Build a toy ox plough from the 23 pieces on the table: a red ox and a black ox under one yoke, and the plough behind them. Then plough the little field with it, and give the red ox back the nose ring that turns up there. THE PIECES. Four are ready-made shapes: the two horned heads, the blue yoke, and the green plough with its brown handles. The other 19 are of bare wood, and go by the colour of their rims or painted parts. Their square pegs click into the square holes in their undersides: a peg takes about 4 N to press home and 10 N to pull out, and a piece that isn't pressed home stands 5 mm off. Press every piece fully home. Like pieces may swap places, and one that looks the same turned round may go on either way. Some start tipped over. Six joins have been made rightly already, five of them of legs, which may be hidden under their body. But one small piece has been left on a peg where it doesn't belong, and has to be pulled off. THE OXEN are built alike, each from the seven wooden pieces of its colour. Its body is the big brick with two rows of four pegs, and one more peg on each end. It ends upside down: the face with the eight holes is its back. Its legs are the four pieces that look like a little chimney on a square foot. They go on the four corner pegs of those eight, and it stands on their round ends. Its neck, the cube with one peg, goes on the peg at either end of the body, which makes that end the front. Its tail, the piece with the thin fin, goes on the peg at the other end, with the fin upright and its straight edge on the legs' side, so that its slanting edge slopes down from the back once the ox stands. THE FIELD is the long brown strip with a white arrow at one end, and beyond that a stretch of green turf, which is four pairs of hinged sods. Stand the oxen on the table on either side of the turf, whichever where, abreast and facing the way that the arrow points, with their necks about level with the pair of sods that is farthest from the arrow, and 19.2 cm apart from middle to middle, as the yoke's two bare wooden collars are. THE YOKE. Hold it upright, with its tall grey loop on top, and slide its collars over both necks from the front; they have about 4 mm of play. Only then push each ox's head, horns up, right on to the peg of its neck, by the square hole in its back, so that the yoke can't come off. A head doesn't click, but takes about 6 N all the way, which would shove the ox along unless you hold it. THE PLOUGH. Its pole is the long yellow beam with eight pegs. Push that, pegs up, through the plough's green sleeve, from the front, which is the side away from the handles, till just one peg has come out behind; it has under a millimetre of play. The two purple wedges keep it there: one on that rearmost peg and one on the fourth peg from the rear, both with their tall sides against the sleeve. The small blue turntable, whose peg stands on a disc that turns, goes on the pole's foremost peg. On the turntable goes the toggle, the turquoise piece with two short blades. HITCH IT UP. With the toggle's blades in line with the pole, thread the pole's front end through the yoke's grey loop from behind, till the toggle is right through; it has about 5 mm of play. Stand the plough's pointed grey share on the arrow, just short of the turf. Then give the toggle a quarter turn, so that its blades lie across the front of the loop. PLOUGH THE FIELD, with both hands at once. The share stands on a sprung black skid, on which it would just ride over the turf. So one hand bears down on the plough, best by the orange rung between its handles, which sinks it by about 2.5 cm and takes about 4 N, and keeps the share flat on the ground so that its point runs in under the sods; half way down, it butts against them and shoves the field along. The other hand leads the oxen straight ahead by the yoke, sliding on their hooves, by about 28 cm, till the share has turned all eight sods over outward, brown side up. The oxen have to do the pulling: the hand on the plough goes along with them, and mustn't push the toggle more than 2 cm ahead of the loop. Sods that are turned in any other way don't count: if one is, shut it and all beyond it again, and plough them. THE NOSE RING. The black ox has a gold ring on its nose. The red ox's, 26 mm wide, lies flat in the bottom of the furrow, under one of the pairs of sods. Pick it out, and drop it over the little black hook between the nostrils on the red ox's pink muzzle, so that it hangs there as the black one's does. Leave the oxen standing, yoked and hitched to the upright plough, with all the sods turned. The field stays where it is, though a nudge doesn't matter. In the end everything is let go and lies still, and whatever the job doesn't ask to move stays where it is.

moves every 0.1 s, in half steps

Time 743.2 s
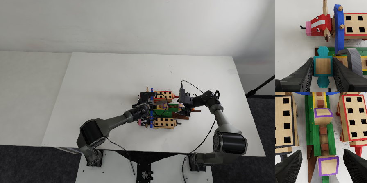C561 R559721345452587514510490599073 L510722353509584554600494493031

L502498506
L501498504
L503498503
L503498503
L502498506
L502498506
L502498506
L502498506
L504498505
L503498503
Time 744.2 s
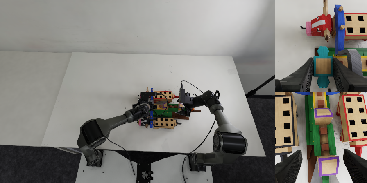C561 R559721345452587514510490599073 L510722353508584554600494494031

L503498503
L503498503
L501498502503500500514
L503498503503500500508
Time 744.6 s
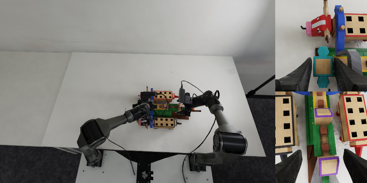C561 R559721345452587514510490599073 L510722353508584554600494494039

hold
hold
hold
hold
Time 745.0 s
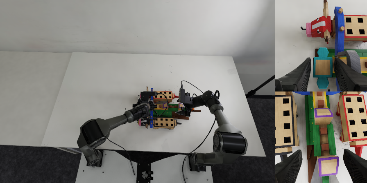C561 R559721345452587514510490599073 L510722354508583555600494495039

hold
hold
hold
hold
hold
